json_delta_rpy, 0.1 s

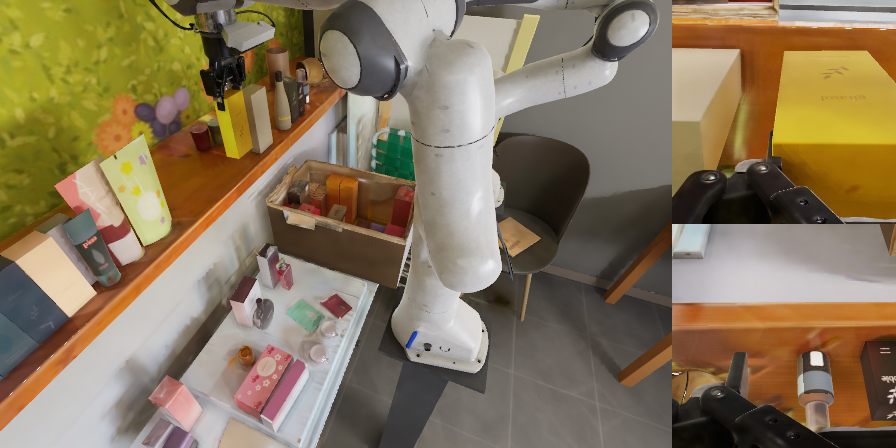R 353 -362 590, 51 -2 -86, 1 100 -1, 88. L 594 121 572, 4 3 -100, -3 100 2, 65. Camera 15 787 932, 29 -67 -68, -92 -39 0

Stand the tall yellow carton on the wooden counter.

{"left": {"position": {"x": 4.3, "y": 2.0, "z": -3.3}, "grip": 0.29}}
